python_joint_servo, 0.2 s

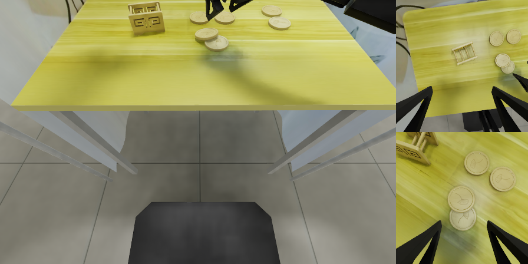R joints -85 21 81 -76 -82 -22 67, 717 -38 95, 42 27 -87, 55 -84 0, 76. L joints 109 -27 -90 56 93 22 -89, 741 221 272, 31 -5 -95, -13 -99 1, 99. Torso joints 180. Base. Camera 217 25 310, 49 0 -87, 0 -100 0
right.servo_j([-1.492, 0.358, 1.420, -1.331, -1.424, -0.378, 1.165])
right.gripper.move(0.076)
left.servo_j([1.902, -0.466, -1.571, 0.976, 1.624, 0.387, -1.557])
left.gripper.move(0.099)
torso.move(0.180)
base.move(0.000, 0.000, 0.000)

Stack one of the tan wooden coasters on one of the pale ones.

right.servo_j([-1.492, 0.293, 1.435, -1.208, -1.431, -0.296, 1.181])
right.gripper.move(0.097)
base.move(0.000, 0.000, -0.002)
